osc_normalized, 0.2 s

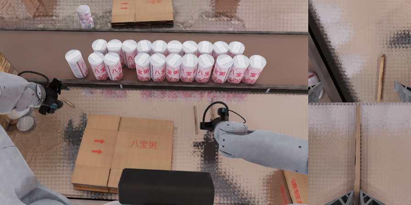R 439 -188 28, 62 0 -79, 0 -100 0, 4. L 496 422 85, 50 -20 -84, -73 43 -53, 70. Camera 9 4 880, 51 6 -86, 6 -100 -3

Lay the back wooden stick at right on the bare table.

[-0.002, 0.003, -0.033, 0.000, 0.000, 0.000, 1.00, 0.000, 0.000, 0.000, 0.000, 0.000, 0.000, -0.69]
